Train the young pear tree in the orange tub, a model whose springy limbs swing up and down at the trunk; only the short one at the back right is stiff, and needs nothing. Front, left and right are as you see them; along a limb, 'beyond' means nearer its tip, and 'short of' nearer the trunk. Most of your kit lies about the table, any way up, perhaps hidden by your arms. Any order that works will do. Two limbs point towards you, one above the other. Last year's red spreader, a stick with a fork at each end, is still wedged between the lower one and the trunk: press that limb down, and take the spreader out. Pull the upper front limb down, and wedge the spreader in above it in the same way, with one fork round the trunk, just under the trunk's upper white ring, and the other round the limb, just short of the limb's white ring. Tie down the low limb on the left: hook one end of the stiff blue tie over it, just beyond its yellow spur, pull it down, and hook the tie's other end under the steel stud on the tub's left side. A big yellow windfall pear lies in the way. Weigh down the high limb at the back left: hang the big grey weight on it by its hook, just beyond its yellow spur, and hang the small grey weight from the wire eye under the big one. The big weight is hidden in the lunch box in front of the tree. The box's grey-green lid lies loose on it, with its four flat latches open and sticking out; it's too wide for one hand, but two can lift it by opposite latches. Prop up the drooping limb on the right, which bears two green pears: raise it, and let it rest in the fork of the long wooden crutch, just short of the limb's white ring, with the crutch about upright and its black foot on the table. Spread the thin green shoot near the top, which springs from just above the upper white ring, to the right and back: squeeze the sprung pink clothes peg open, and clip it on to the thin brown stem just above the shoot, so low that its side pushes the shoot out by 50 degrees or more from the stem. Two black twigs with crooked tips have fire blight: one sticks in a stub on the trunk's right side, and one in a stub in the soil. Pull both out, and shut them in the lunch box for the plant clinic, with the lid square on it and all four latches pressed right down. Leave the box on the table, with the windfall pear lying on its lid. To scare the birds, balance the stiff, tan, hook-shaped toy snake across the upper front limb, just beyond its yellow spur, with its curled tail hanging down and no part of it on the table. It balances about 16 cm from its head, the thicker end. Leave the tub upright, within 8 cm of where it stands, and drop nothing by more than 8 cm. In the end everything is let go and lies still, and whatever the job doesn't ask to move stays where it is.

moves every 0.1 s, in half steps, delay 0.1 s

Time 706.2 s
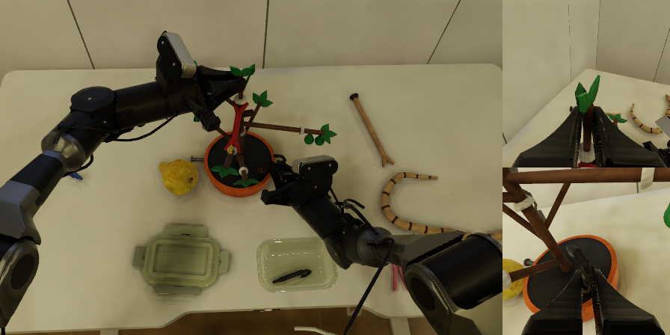C560 R516695364450533580586533540007 L500645373588516545546498411009

R500494500
R500496500
hold
hold
hold
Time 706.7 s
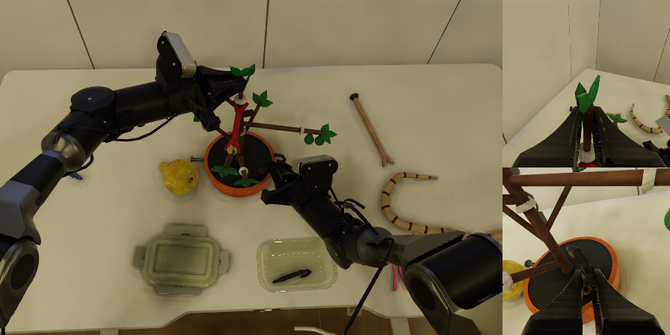C560 R516694364450532580586532540007 L500645373588516545546498411009

L500500500501500502521
L500500500500500500521
L500502500498500501513
L500508500
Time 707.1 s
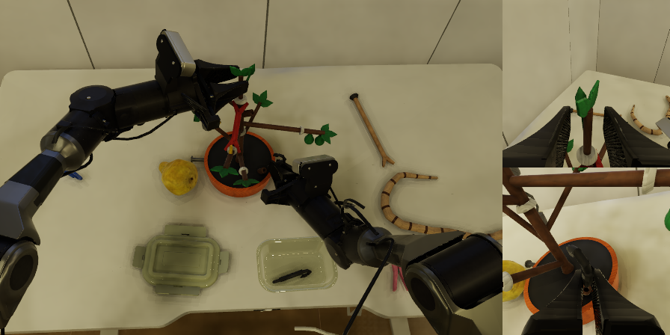C560 R516694364450532580586532540007 L500643373588516545546499411029

L500510500
L500512500
R510492497498502501500 L500512500
R519484492496504501500 L500512500
R530470480 L487512493497502503500
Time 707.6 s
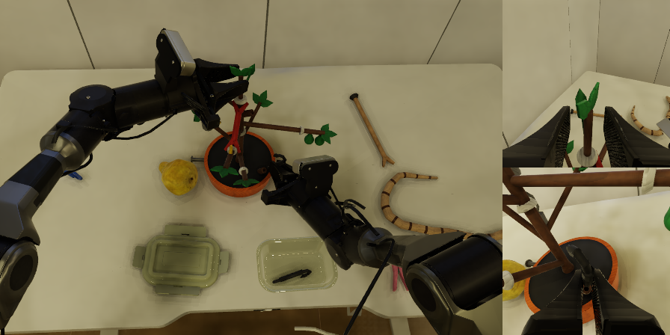C560 R516693364450532580586532540007 L500643373588515545546499411029

R537464472 L475514487
R533476431476508510500 L454512474
R526492396457514517500 L437516465497504505500
R510504377434522531500 L442516468497504505500
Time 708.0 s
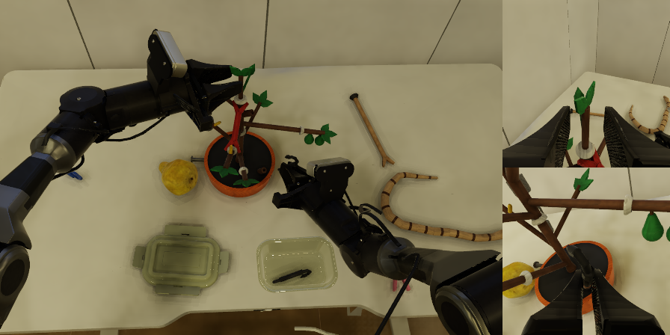C560 R522686354451535580585538536007 L495641370588515545546500411029

R497508375422530539500 L454516472497504505500
R491502398417538544500 L478516484495502504500
R492500414416542547500 L494514494494500502500
R498508432419546542500 L501516497494500502500
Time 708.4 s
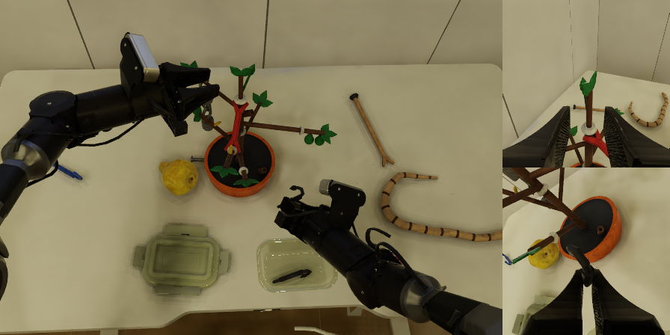C560 R521686338453553571579561507007 L489640368588515545546501411029

R502510445420548539500 L501520497494500502500
R509510455421554537500 L501520497492500502500
R514508458418560538500 L501520497492500502500
R520518462416564534500 L501520497492500502500
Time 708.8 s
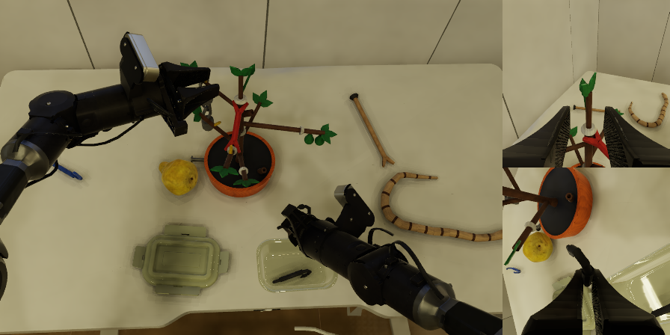C560 R522687328458572555556568453007 L489640368588514545546501411029

R520528464417560528500 L499520498494500502500
R517528466418560525500 L499522498494500502500
R512530465417558524500 L499520498
R506528467419556521500 L500518500
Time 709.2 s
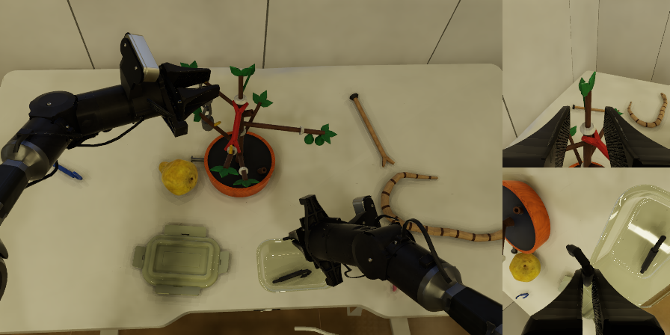C560 R525690324461584538530550419007 L489640368588515545546500411029

R503524468418554519500 L500516500
R497518476433542514500 L500516500
R494512481447532512500 L500516500
R493508485467520508500 L500516500
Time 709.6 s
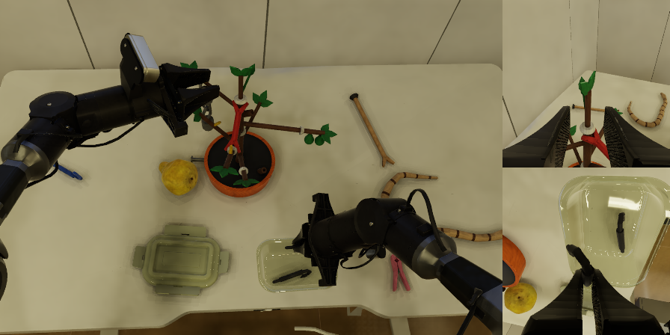C560 R527694321461591514501515401007 L489640368588515545546500411029

R495504489480510504500 L500516500
R495502491486506502500 L500516500
R495502491490504501500 L500514500
R496502493490504503500 L500510500
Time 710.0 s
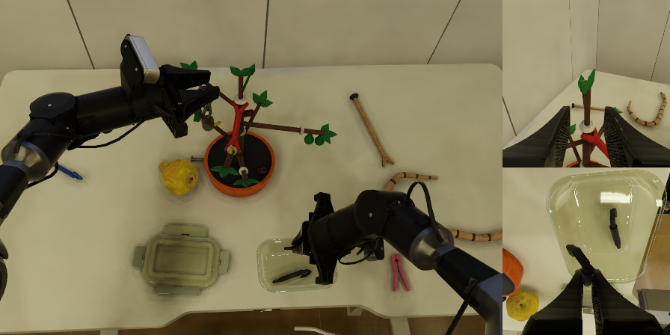C560 R526694320460591511497511401007 L489641367588515545546499411029

R496502493490502503500 L501508502
R495502491490502501500 L501508502
R495502491490502501500 L501508502
R495502491490502503500 L501508502
R495502491492502502500 L501508502
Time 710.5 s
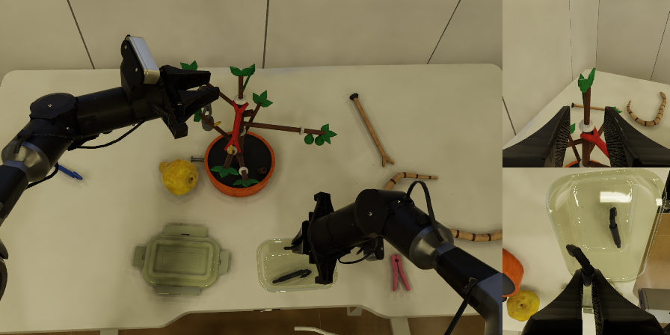C560 R526694321460591511497511401007 L489641367588515545546499411029

R497502490492502500500 L501508502
R498502492492504500500 L501508502
R498502492492504500500 L500506500
R497502490492502500500 L500504500
R497504490492502502500
R495502491492502502500
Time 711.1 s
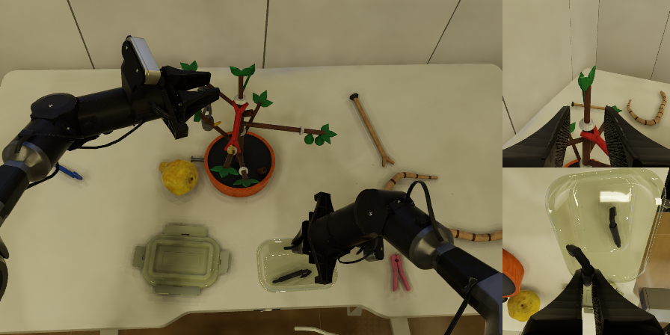C560 R526694321460591511496511401007 L489642368588516545546499411029

R498502492492500500500
R497504490492502500500
R497504490492502500500
R497502490492502500500
R497502490492502500500
R498502492492500502500
R497504490492500502500
R497502490492502500500
R497502490492502500500
R497504490492502500500
R495504491492502500500
R495502491492502500500
R497502490492502500500
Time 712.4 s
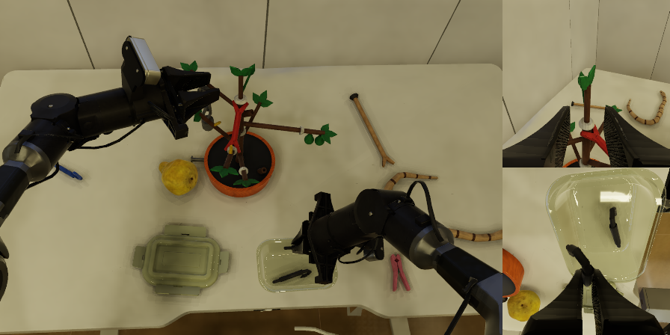C560 R526694321460591511496511401007 L489642368588516545546499411029

R498502492492502500500
R498504492492500502500
R495502491492500502500
R497502490492500500500
R495516489494500500500
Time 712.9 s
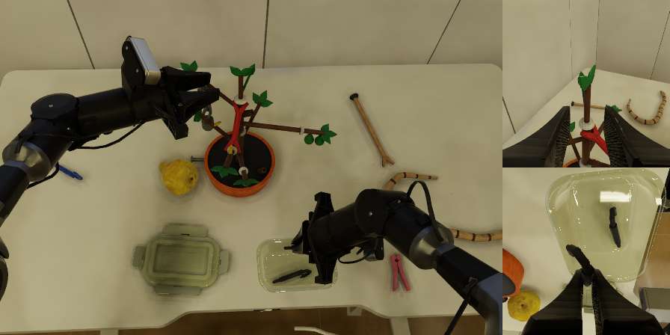C560 R526694321460591511496511401007 L489642368588516545546499411029

R493530485494498500500
R493552483494498500500
R493564483494500500500
R494554487494502502500
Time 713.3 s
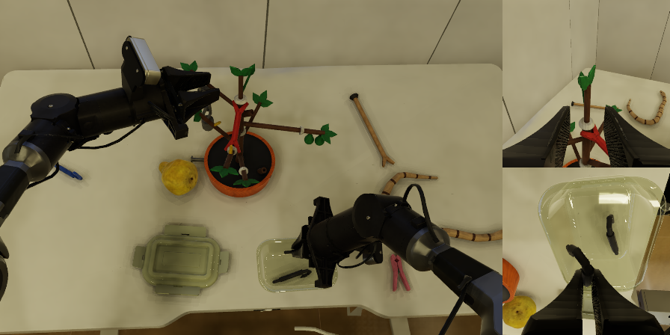C560 R526698320461591510497510401007 L489642368588516545546499411029

R495546489494502502500
R494540494494502502500
R496538493494502502500
R496534493492502502500
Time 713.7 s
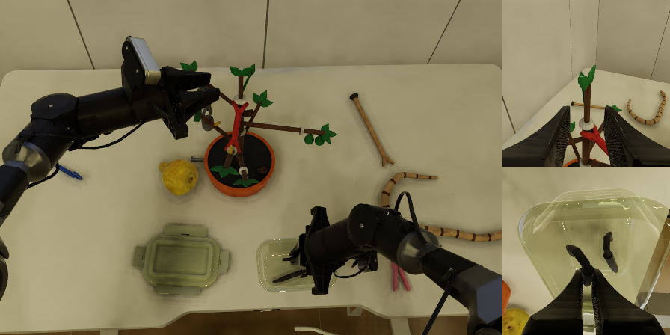C560 R526706319461591511497510401007 L489642368588516545546499411029

R495528491492502502500
R495524491492502502500
R495524491494502502500
R497524490494502502500
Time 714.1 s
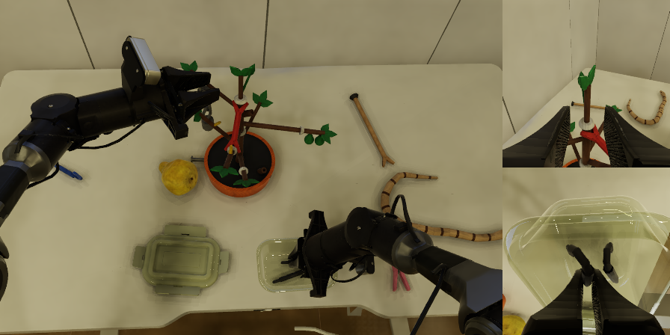C560 R526709319460591510498510401007 L489642368588516545546499411029

R496516493492504502500
R494508495490504503500
R496504495492504502500
R496502495492504502500
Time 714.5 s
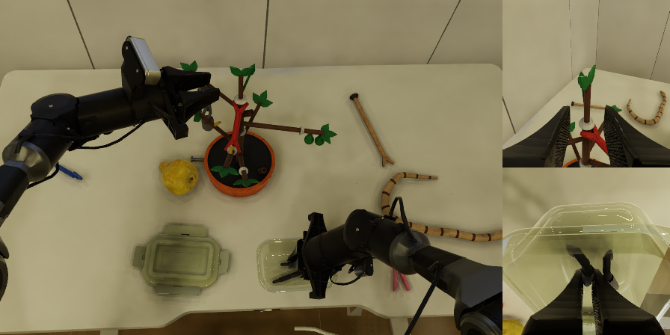C560 R526711319460591510498510401007 L489642368588516545546499411029

R495502497492504502500
R494502495492504502500
R495502497494504502500
R497502497494504502500
R496502495492504502500
R496502495492504502500
R496502495492504502500
R496502495494504502500
R494502495494504502500
R496502495492504502500
R496502495492504502500
R496502495492502502500
R496502495494502502500
R496502495494504502500
R495502497494504502500
R496502495492504502500
R496502493492502502500
R496502495492502502500
R496502495494504502500
R497502497494504502500
R495502497494504502500
R496502493492502502500
R496502493492502502500
R496502495492502502517
R494502495494504502517
R495502497494504502511
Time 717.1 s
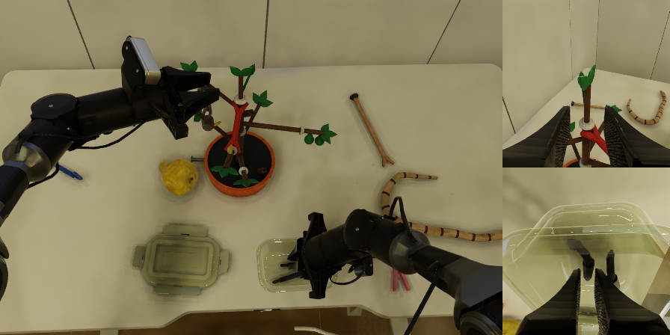C560 R526711319460591510497510401021 L489642368588516545546499411029

R496502495494504502500
R496502495492502502500
R496502493492502502500
R496502493492502502500 L483518493499494504500
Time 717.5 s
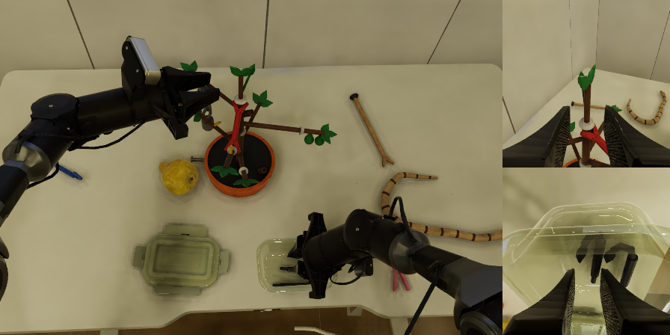C560 R526711319460591510497510401022 L489642368588516545546499411029

R495502497494504502500 L467536483498486507500
R495484497 L444564461498474515500
R497466497497502503500 L426576443502462520500
R496436495 L422588426506460532500
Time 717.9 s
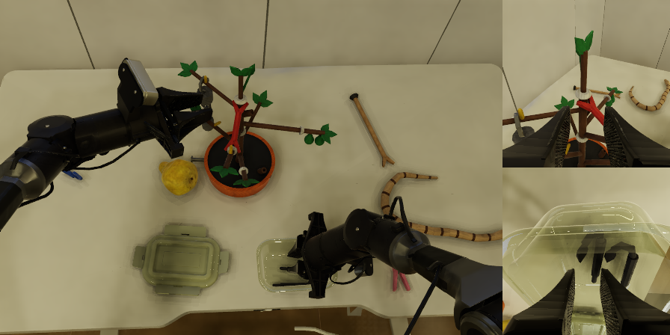C560 R526709319460591511496510401022 L483653361581525553555499416029

R496412493 L428594416507462537500
R497420490 L437592404511472549507
R498438488494500500500 L448590393513480557507
R497466484499486496500 L465574387519494567511
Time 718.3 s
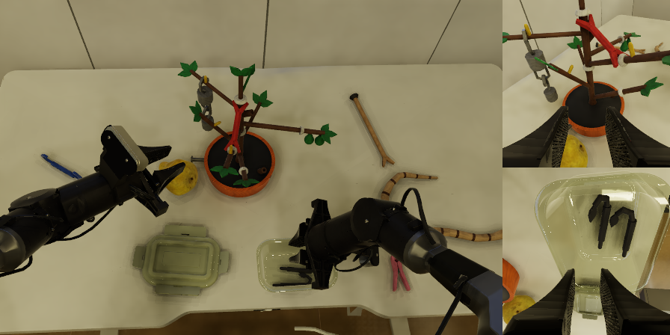C560 R526697320459590512496512401022 L472671344562542566566517427035

R493484483505474494500 L478562388522506577508
R486488481517446493500 L488532422519512567508
R480488481526426490500 L492510454515514554500
R477486480534410489500 L495498476508510539506
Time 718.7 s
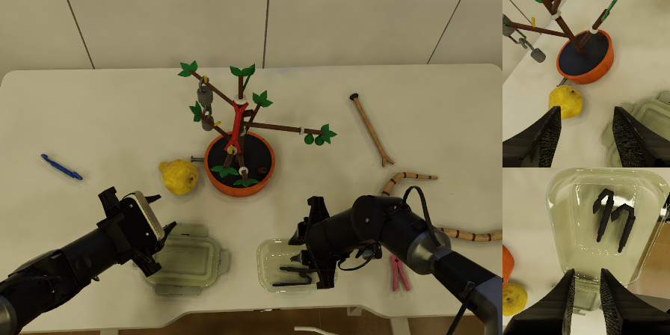C560 R524695319460591511519520404022 L469679329546557568549548427047

R476486478536406489500 L496498480506510534500
R478486477538404488500 L479508492502506546509
R485488484524434490500 L479502500500508534507
R485488484525434492500 L463510507493510544500
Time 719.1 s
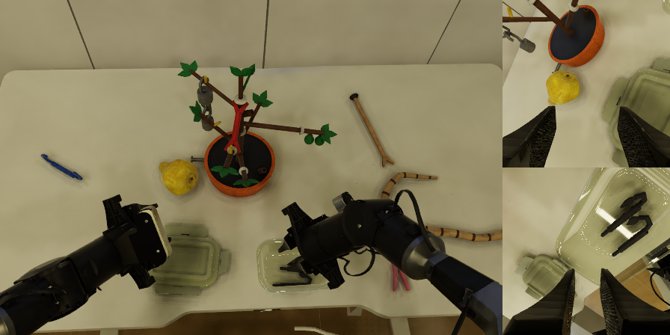C560 R521693317460591511563536431022 L466682326535566566534557425057

R483488484527428492507 L443524511476512543508
R478488482534410489507 L422542512459512548508
R476494482536404487508 L412566500437516540505
R476500484535404485506 L418580486425522528500
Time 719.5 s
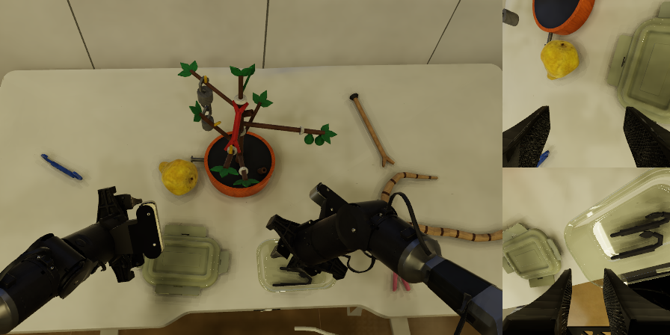C560 R519692316460591511583541463028 L457686328521580556519552417064

R477502486535404485507 L447584472425530500500
R477502488535404485505 L473584467425536481500
R476504489533402486507 L497562471443532472500
R474504491535402485506 L515540481459528471500
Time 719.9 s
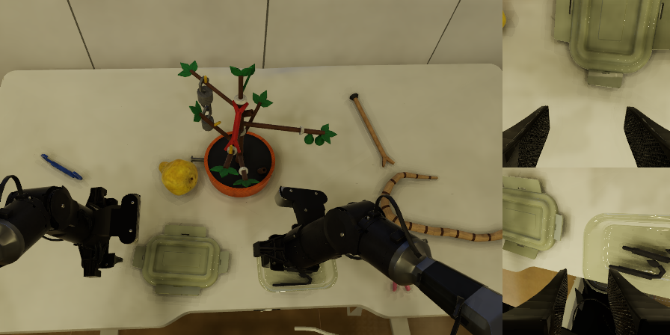C560 R515691315461592510590535527037 L447702324526596509503509400065

R475504493533402486507 L514516491479516479500
R475506493533402486505 L512502498492508488500
R475508495533404486507 L507496502498502494500
R475510495533402486506 L503494503
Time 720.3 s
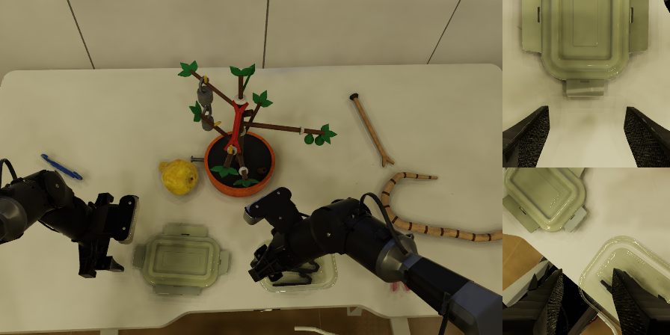C560 R510692315463592509563518575045 L449705322533594499496500400065

R476510497533404486507 L503496503
R477508499533404486505 L503496503
R457534511521424487516 L504496505
R436562522508442487515 L503496503
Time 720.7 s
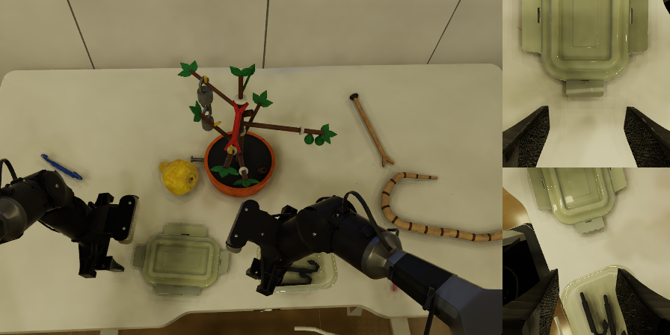C560 R507693315464593509523499597054 L449705322534594499496500400065

R442572522495470489508 L503496503
R460570519491488490500 L503496503
R481544508490496495500 L503496503
R490520501493498498500 L503496503
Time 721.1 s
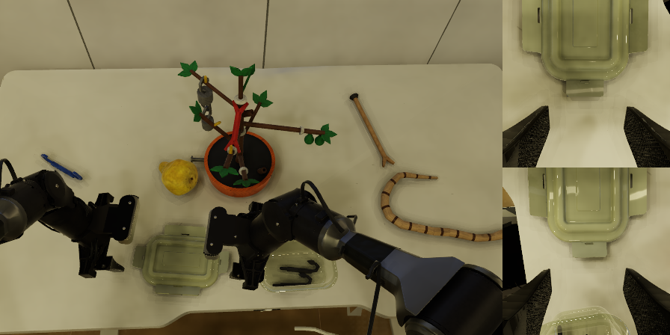C560 R498705319469595503505498600064 L449705322534594499496500400065

R495506497 L501496504
R495500497 L501496504
R497500497
R497502497
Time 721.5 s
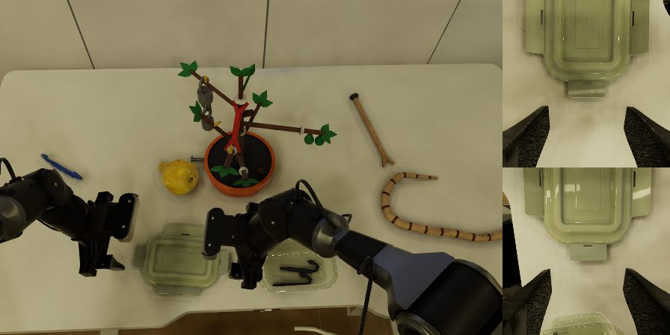C560 R498705320469595503504498600064 L449704323534594499497500400065

R496502495
R496502495
R496502495
R496502495
R496502495
R498502494
R498502494
R499500496
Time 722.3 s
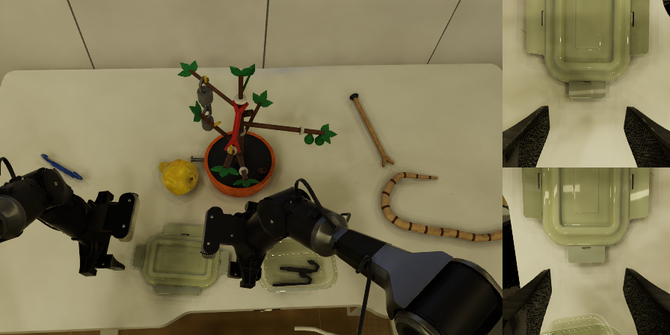C560 R498705320469595503504498600064 L449704323535594499496500400065

hold
hold
hold
hold
hold
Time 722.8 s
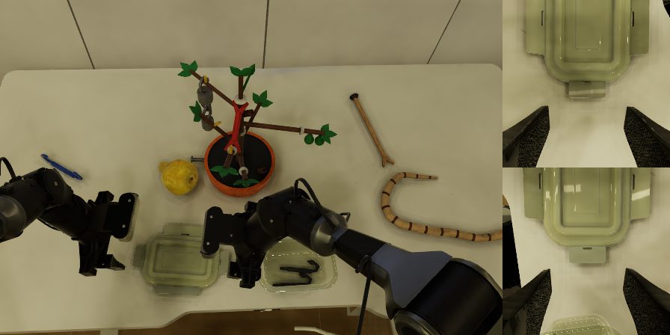C560 R497705320469595502504499600064 L449704323535594499496500400065

hold
hold
hold
R494508502 L504514499
R489518504501502502500 L507526496
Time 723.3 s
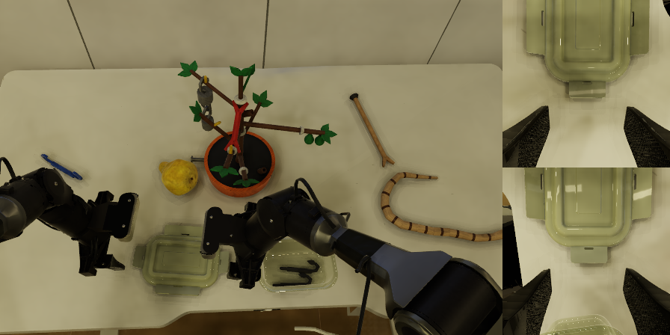C560 R497705320469595502504500600064 L449704323535594498496500400065

R484528503501502502495 L511538496503500501495
R483534505503502501495 L510544497503500501495
R481532508 L512542498
R485522507 L510532499
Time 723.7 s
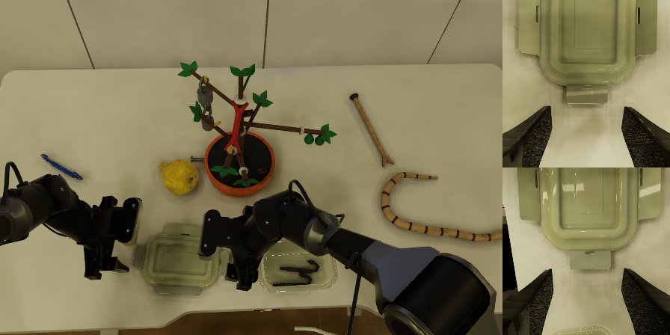C560 R496710319469595500505501600061 L450709322535594499497500400061

R487518504 L508526498
R489516505 L508522498
R489516504 L507522496
R490514503 L507520496
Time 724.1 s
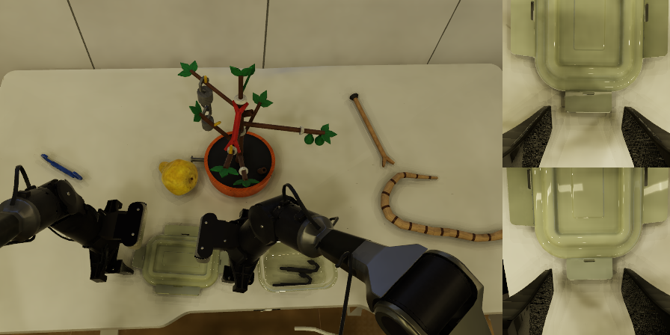C560 R495714320469595501506501600060 L451713323535594499497500400061

R490512503 L505518496
R491510505 L505516496
R496508501503496501500 L503510497
R500504500502496499500 L501504497500500500500
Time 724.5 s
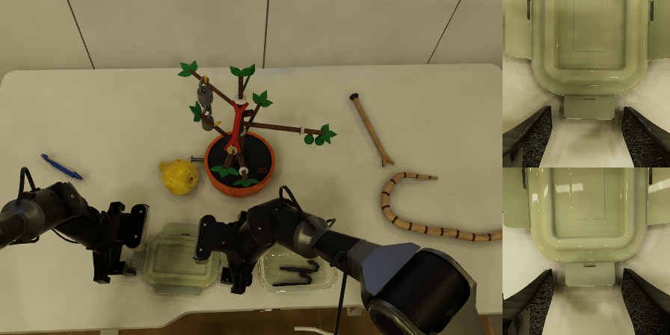C560 R494715320469595501506501600060 L452715323535594499497500400061

R500504500504496499495 L501502497500500500495
R501504502502498499495 L501504497500500500495
R501504502502498499490 L499504498499500503490
R501504502502498499490 L499504498499500503490
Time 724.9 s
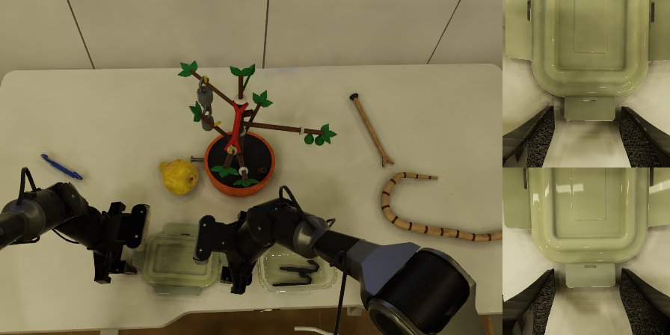C560 R494715320469595501505501600054 L452715323535594499497500400053

R500504500502498499490 L499502498501500502490
R500504500502498499490 L499502496501500502490
R500504500502498499490 L499504496501500502490
R500504500502498499490 L499502496501500502490
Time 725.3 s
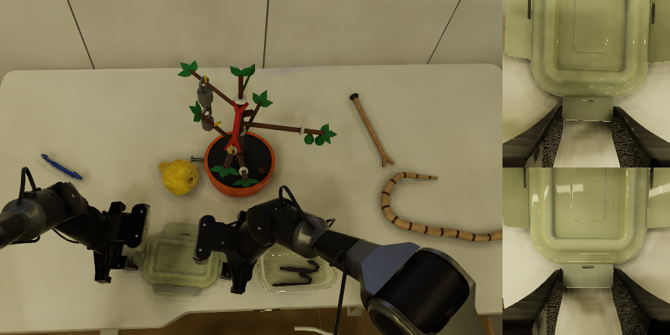C560 R494715320469595501506501600042 L452715323535594499497500400041

R500502500502498499490 L499502496501500502495
R500502500502498499495 L499504496501500502495
R500502500502498499495 L499504496499500503495
R500502500502498499495 L499504496501500502505
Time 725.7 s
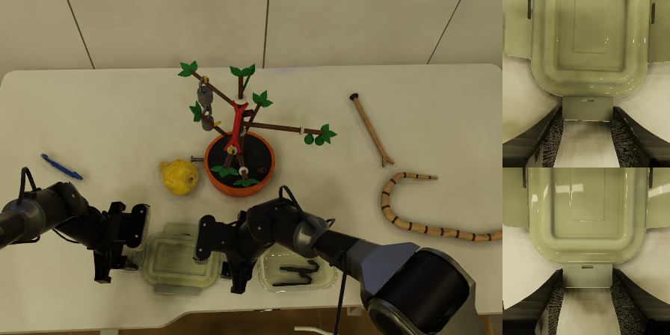C560 R494715320469595501506501600041 L452715323535594499497500400041

R502504499502498499505 L499502496
L499502496
L499504496
L499504496
L499502496
L499502496
L499502496
L499504496
L499504496
L499502496
L499502496
